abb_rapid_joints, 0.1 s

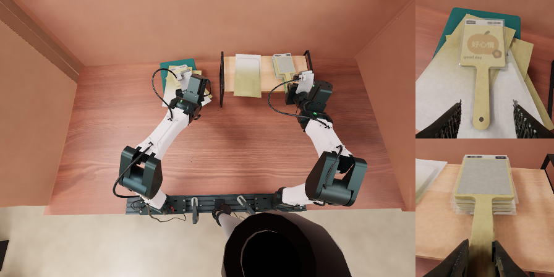R joints -13 94 58 7 -16 -9, 473 -318 193, 88 7 -46, 8 -100 1, 22. L joints -25 102 80 -25 -29 -29, 466 125 194, 74 19 -65, 26 -96 2, 48. Camera 16 35 900, 31 1 -95, -2 -100 -2
T_ROB_R: MoveAbsJ [-13.1,93.7,57.7,7.2,-16.1,-9.3], vmax, fine, tool0;
T_ROB_R: g_MoveTo 21.9;
T_ROB_L: MoveAbsJ [-25.2,102.5,79.7,-24.9,-29.0,-29.0], vmax, fine, tool0;
T_ROB_L: g_MoveTo 48.3;

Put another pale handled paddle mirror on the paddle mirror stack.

T_ROB_R: MoveAbsJ [-13.1,94.1,57.7,7.2,-16.3,-9.4], vmax, fine, tool0;
T_ROB_R: g_MoveTo 0.0;
T_ROB_L: MoveAbsJ [-25.6,103.8,80.0,-25.8,-31.0,-29.9], vmax, fine, tool0;
T_ROB_L: g_MoveTo 48.4;
